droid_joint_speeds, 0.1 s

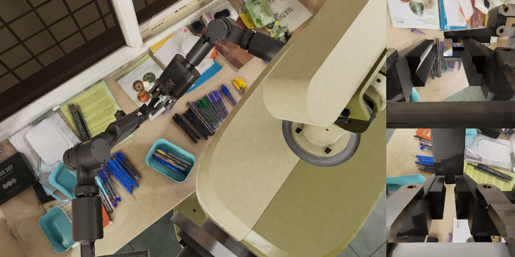R joints -89 88 82 -84 47 69 -91, 453 -49 253, 21 69 -69, 98 -11 18, 10. L joints -102 -96 135 -79 -38 58 -26, 452 -22 265, 5 -72 -69, -19 -69 70, 30. Torso joints 433. Base. Camera 104 186 1287, 19 -24 -95, -79 -61 0

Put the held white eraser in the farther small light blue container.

[0.00, 0.00, 0.00, 0.00, 0.00, 0.00, 0.00, 0.96, 0.00, 0.00, 0.00, 0.01, -0.01, 0.00, 0.00, 0.67, 0.000, 0.000, 0.000, 0.00]
